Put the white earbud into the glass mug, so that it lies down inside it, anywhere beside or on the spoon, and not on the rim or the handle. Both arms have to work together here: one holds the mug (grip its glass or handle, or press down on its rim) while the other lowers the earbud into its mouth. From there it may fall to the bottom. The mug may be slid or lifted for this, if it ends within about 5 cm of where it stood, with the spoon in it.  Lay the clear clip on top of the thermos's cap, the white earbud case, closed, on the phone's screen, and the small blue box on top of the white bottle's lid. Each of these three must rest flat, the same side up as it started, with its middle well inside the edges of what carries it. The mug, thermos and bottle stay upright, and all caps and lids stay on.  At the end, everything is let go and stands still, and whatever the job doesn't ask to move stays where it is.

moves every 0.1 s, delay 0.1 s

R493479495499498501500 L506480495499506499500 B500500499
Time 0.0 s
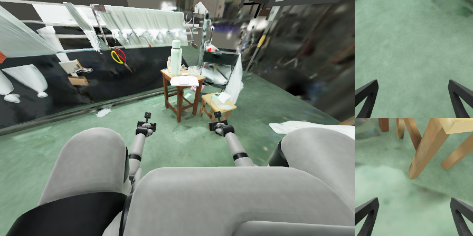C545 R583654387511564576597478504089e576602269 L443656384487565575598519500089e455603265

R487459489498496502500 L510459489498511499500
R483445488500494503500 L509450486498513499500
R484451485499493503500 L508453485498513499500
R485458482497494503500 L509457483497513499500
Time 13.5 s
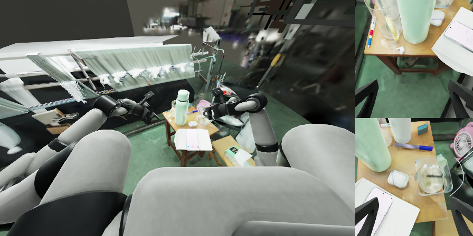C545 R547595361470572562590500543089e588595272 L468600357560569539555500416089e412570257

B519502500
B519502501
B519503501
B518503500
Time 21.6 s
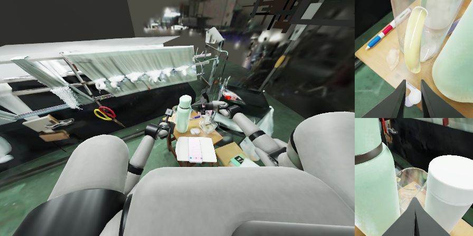C545 R518604380404522516517500599000e591584284 L489633365529564571593499463018e448607255

R488501501 L496485498500503501500
R475503502 L492471497499506502500
R478501502 L494474499500505502500
R483500503 L494477500499510502500
R484501506 L493479497496517503500
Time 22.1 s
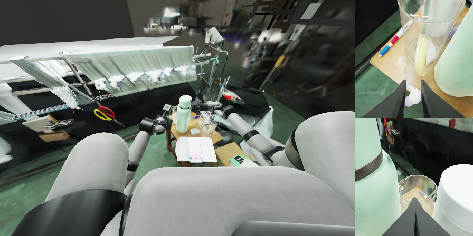C545 R510605379404522515515500599000e587586286 L487624365532565569590500457018e443603257

R487504505 L488473502497519506500
R489506502 L493468506498520506500
R497507503 L496471507497520505500e462450531
R500506502 L496472511497519506500e468445532
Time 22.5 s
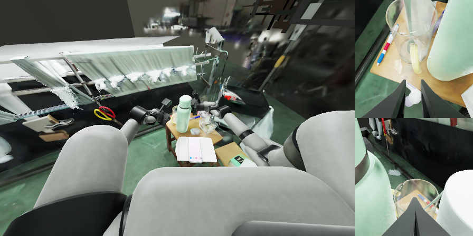C545 R505607380404522515516500599000e584586288 L485615365546570555576502435018e429591266

R500504501 L502473515497519506500
R500505500 L506472519498519505500
R500508500 L510474523499520505500
R500509500 L512476524499519505500
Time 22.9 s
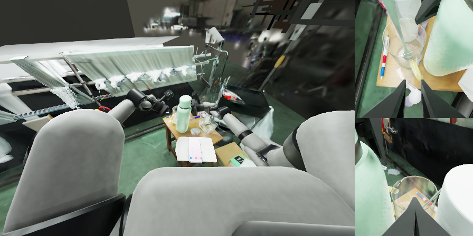C545 R505608381404523516516499599000e584587288 L487606369554576537555502416018e421572278

R500507499 L518482523498518504500
R501507499 L522487521499516503500
R501506498 L521492515499513502500
R501507498 L518497509499511502500
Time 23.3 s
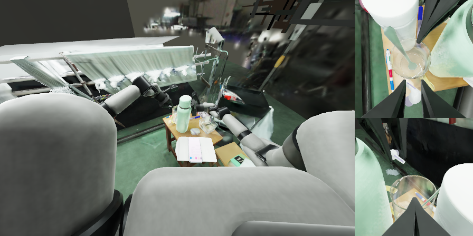C545 R505608381404522516516498599000e583587288 L491602378555581522535502406018e425560289

R501506498 L515501506499509501500
R501506498 L514503504499507501500
R501506498 L512503503499506501500
R501505498 L511502502500506501500
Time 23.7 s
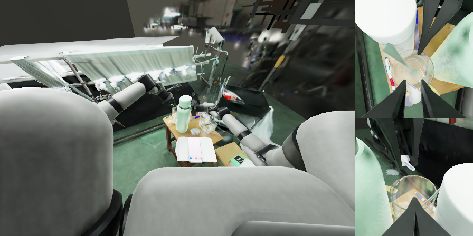C545 R505608381404522516516498599000e583587288 L495603381555582515525501403018e429558294

R500504498 L510502503500505500500
R500505499 L509503502499505501500
R500504499 L510503502499505501500
R501504499 L509500501500504500500
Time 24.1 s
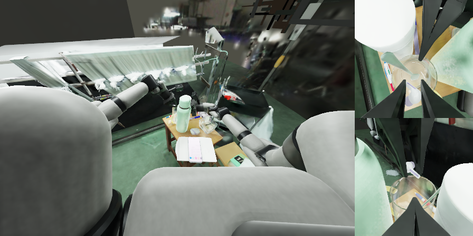C545 R505608381404521516516498599000e583587288 L497605382555583512521500402018e432557296

R501504499 L507499500
R501504499 L503500499
R501504499 L503500499
R501504499 L503500498
R501504499 L503500499
R501504499 L503500499
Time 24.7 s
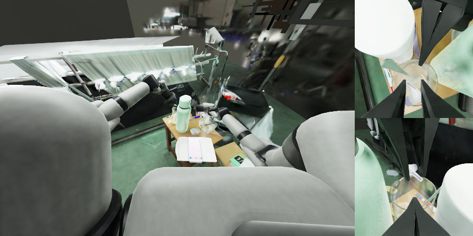C545 R505608381404521516516498599000e583587288 L498605382555583510518500402018e433557297

R501504499 L502499499
R501504499
R501504499
R501504499
R501504499
R501504499
R501504499
R501504499 L500506500
R501504499 L500511499499500500500
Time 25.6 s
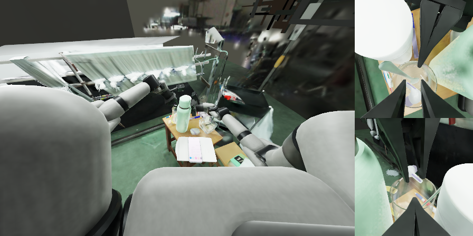C545 R505608381404521516516498599000e583587288 L499605382555583510517500401018e433557297

R501504499 L500513499
R501504499 L500513499
R501504499 L501512499
R501504499 L501510500
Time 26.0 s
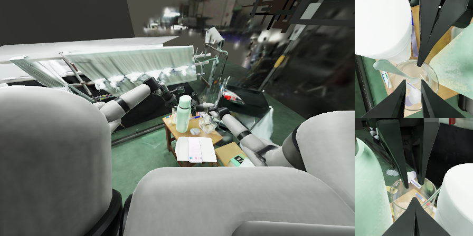C545 R505608381404521516516498599000e583587288 L499608382555583509516500401018e434558297

R501504499 L501509501
R501504499 L501510500
R501504499 L501510500
R501504499 L501507500500500500514
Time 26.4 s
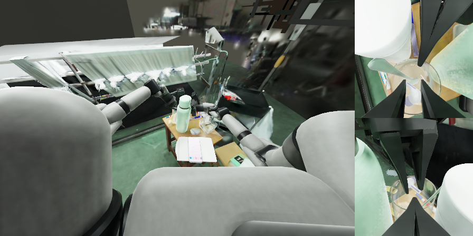C545 R505608381404521516516498599000e583587288 L499611382555583509516500401018e434560297

R501504499 L501503501500500500511
R501504499 L501501500500500500507
R501504499
R501504499
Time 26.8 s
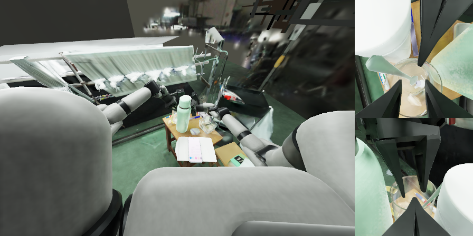C545 R505608381404521516516498599000e583587288 L499612382555583509516499401029e434560297

R501504499
R501504499
R501504499
R501504499
R501504499
R501504499
R501504499
R501504499
R501504499
R501504499
R501504499
R501504499
R501504499
R501504499
R501504499 L500495501
R501504499 L500490501
R502494499 L500483500
R504485499 L499477501
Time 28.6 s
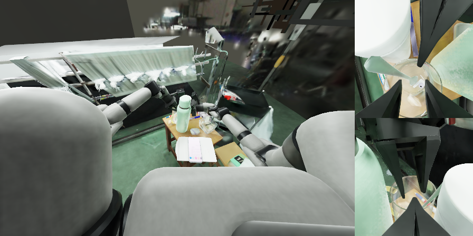C545 R505608381404522516516499599000e583587288 L499612382555583509516499401029e434560297

R518483497 L496473499500498498508
R531483496 L489473498501495497508
R526485499 L487484498501496498505
R526490503499503499500 L482494496501494497500
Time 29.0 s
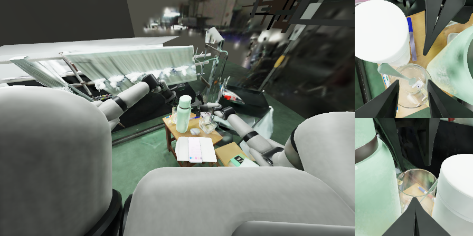C545 R513608379404524516517502599000e588586285 L500602381557581511518501402036e432558296

R529491504497506498500 L479500491501492495500
R526491504499506498500 L479503492500493496500
R526494511497510496540 L475509492500493496500
R523498515493513494540 L473511489502492493500
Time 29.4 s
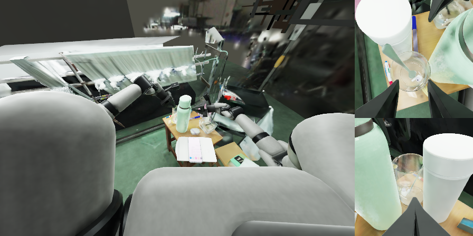C545 R523609380407529522525506597004e594584282 L494601379561577518526502404036e425560290

R521498520493515493540 L469520487502491493500
R519497525493516493528 L469529488501490493500
R510494528494515493515 L477531490501491493500
R505495531494515493506 L482532491502491493500
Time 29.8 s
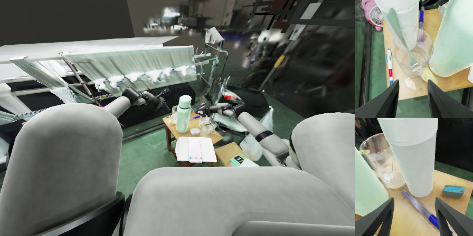C545 R532615386418544536547516587053e595582283 L484608375566569529539502408036e419567279

R498498531495514494500 L488530494502492493500
R495501527495512495500 L492527496501493493500
R494497522497508497500 L494520499501494495500
R494493520499506498500 L495515501501495496500
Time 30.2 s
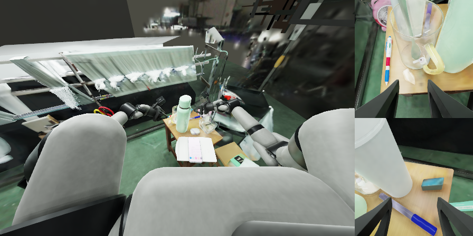C545 R533621395430556545564519575056e589581289 L480620373568562539548501413036e418575271

R495493518499506498500 L499510502501497496500
R494494515499505498500 L500507503501497497500
R494492513500503499500 L499505503501497498500
R496490513501503499500 L499504503502498498500
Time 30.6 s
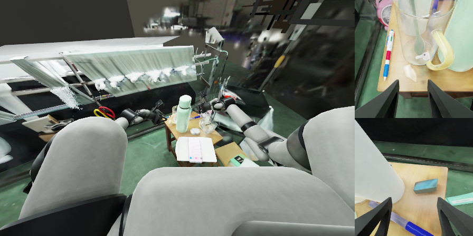C545 R532624399436561547570520568056e584581293 L479625373569559542552500415036e420578269

R496490512501503499500 L498504502501498498500
R495490512501503499500 L498505502501498498500
R496491512501503499500 L498504503
R496489510 L498503502501498499500
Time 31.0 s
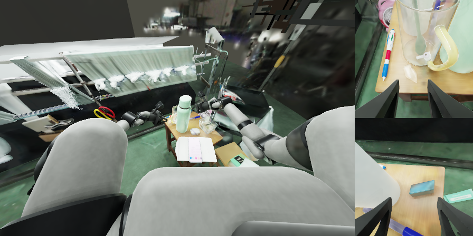C545 R531626401440564549574520565056e581581295 L480627374569557544554499416036e421580268

R497487508
R498487507 L499498501
R499487507 L499496502
R498486507 L499496502
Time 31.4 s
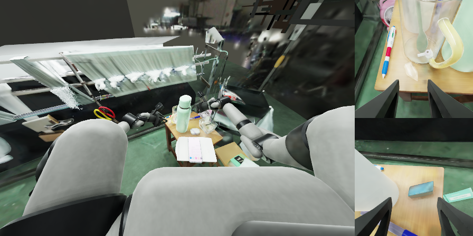C545 R531626402441564549574520564056e580581296 L479629374569557546556499417036e421581268

R497486507 L500497502
R498488505 L500498501
R499494503 L500498501
R500497501
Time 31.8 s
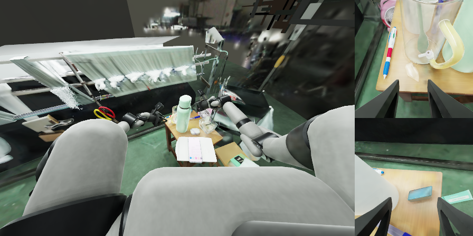C545 R530624403441564550574519564056e580580296 L479628374569556546556500417036e421581268

R500497501
R500498501
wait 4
L507509505
L513516510
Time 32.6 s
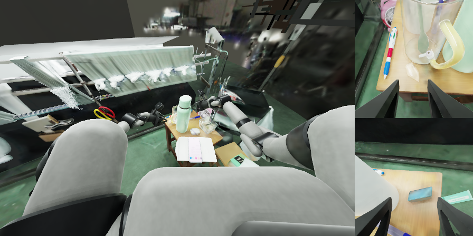C545 R530624403441563550574519564056e580580296 L479629375569556546556500417036e422582268

L513515508
L513509506
L510508507
L510508505
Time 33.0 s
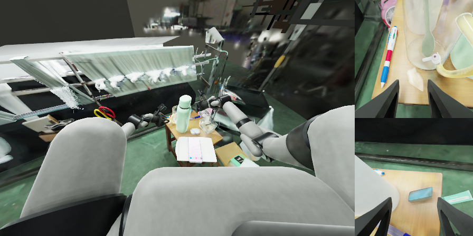C545 R530624403441563550574519564056e580580296 L483634378568556547557500418036e426585271

L509508503
L507506503
L506504502
L506504501
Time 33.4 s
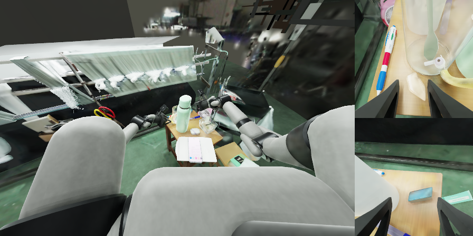C545 R530624403441563550574519564056e580580296 L485637380568556547557500418036e429587273

L506504502
L506506501
L505506500
L503504499
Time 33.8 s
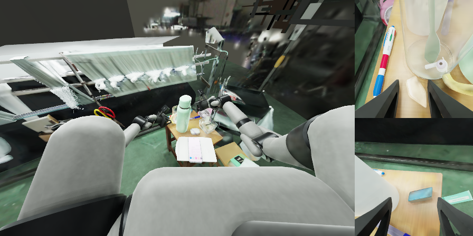C545 R530624403441563550574519564056e580580296 L487638381568556547557500418036e431587274

L502502499
L502502499
L502502498
L502502498
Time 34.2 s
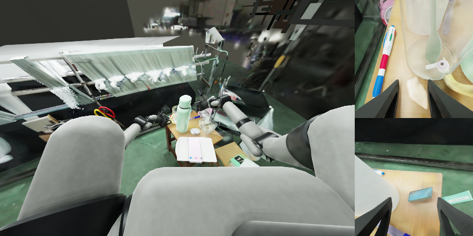C545 R530624403441563550574519564056e580580296 L487639381569555547557500418036e431588275

L502502498
L502502498
L502501498
L501501498
hold
L501500499499501499495
L501500499499501499495
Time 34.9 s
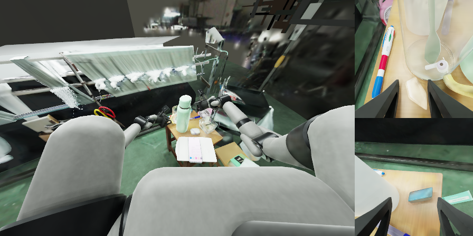C545 R530624403441563550574519564056e580580296 L487639381569556546556500417035e431588275

L500500500500500500492
L499500500500500500492
L499499500500500500492
L499500501500499500492
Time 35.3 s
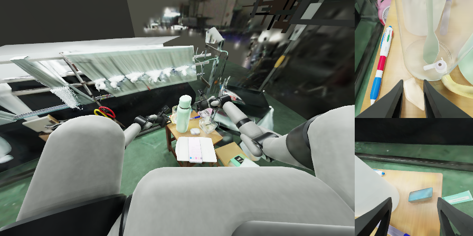C545 R530624403441563550574519564056e580580296 L488639381569556546555500417024e431587275

L499500501500499500492
L499499500500500500495
L499499500500500500495
L497493499500500500506
